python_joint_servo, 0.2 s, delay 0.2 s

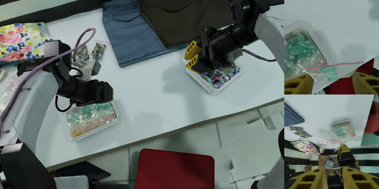R joints 11 104 96 -74 -47 100, 334 -45 230, -3 73 -68, -100 -6 -2, 22. L joints 10 83 61 -60 22 6, 273 212 131, 18 -36 -92, 0 -93 36, 48. Camera -4 -2 745, 42 13 -90, 5 -99 -12
right.servo_j([0.186, 1.810, 1.683, -1.289, -0.812, 1.747])
right.gripper.move(0.022)
left.servo_j([0.169, 1.450, 1.061, -1.051, 0.390, 0.107])
left.gripper.move(0.048)

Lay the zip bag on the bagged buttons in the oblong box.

right.servo_j([0.186, 1.810, 1.682, -1.289, -0.814, 1.747])
right.gripper.move(0.021)
left.servo_j([0.219, 1.623, 1.223, -1.308, 0.157, -0.019])
left.gripper.move(0.044)
